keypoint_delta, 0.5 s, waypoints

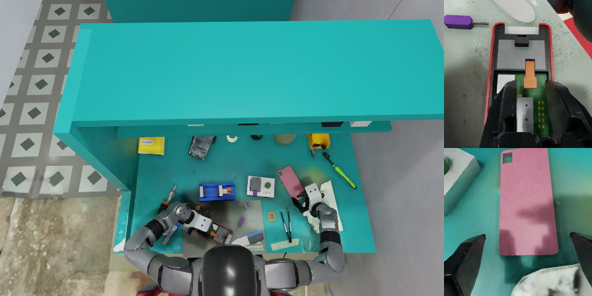R 333 1142 285, -28 74 62, 91 0 41, 74. L -32 1144 147, 62 71 -32, -46 0 -89, 24. Camera 1188, 1 92 39, 100 -1 0

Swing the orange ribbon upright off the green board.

R499499502499499500499500500 L501502498503498502499498494
